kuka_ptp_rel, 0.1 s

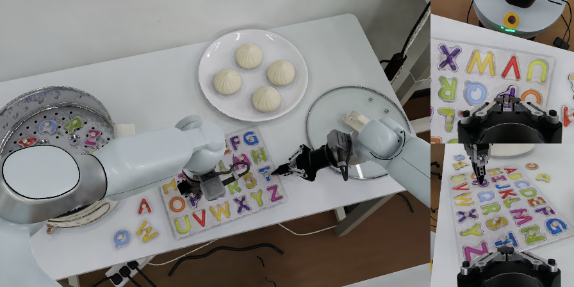R joints -30 36 -28 71 27 4 -52, 461 -221 14, 18 69 -70, 97 -24 1, 0. L joints 156 86 -83 -72 -1 -7 56, 452 -7 22, 0 9 -100, -23 97 9, 8. Camera 118 33 1071, 40 -11 -91, -26 -96 0

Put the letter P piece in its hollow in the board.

L: PTP_REL {A1 0.00, A2 0.09, A3 0.13, A4 0.20, A5 -0.07, A6 -0.12, A7 -0.08}
L: GRIP(0.0)
